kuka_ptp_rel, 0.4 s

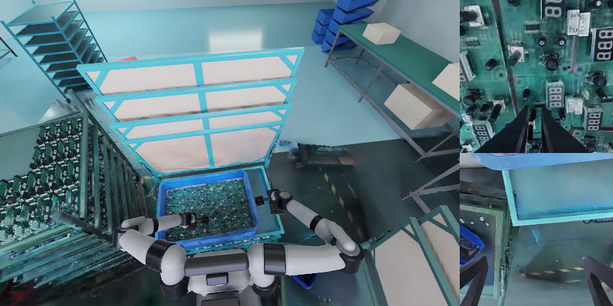R joints -74 91 -82 -130 0 29 -61, 314 -298 212, 3 -2 -100, 100 0 3, 89. L joints -60 52 -96 -112 10 48 -31, 300 184 20, 0 2 -100, -100 1 0, 11. Camera -76 -41 1218, 61 -3 -79, -8 -100 -2

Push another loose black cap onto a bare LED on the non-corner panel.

R: GRIP(89.3)
L: PTP_REL {A1 -0.21, A2 -0.28, A3 0.18, A4 0.29, A5 0.06, A6 0.12, A7 -0.52}
L: GRIP(0.7)
